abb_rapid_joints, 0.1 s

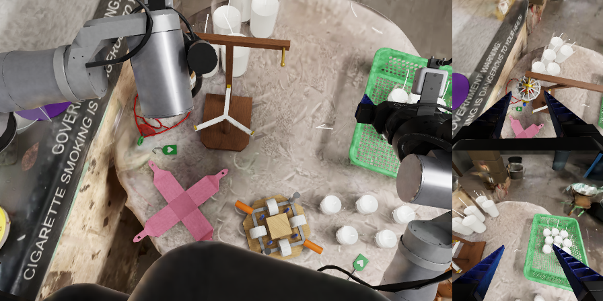R joints -29 -11 -9 -115 -15 82 -92, 537 -223 270, 80 12 -59, 15 -99 -1, 103. L joints -73 58 -54 -111 46 96 2, 502 217 314, 60 25 -76, 39 -92 0, 71. Camera 138 7 914, 30 9 -95, 27 -96 0
T_ROB_R: MoveAbsJ [-28.6,-11.3,-8.9,-114.7,-14.8,81.6,-92.0], vmax, fine, tool0;
T_ROB_R: g_MoveTo 103.4;
T_ROB_L: MoveAbsJ [-72.6,58.3,-53.7,-111.1,45.6,96.5,2.4], vmax, fine, tool0;
T_ROB_L: g_MoveTo 71.4;

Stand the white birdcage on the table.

T_ROB_L: MoveAbsJ [-72.9,58.4,-56.0,-109.4,45.4,93.9,2.1], vmax, fine, tool0;
T_ROB_L: g_MoveTo 45.8;
